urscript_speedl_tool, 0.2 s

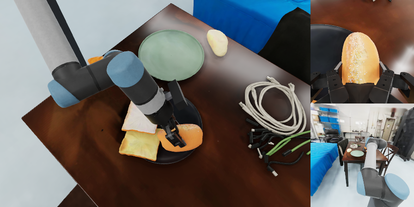R 71 601 197, 50 82 -28, 15 -40 -91, 62. Camera 652, 0 89 45, 100 0 0

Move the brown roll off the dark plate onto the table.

speedl(in_tool([0.211, -0.141, -0.038, -0.24, -0.26, 0.52]), a=5)
rq_move(191)
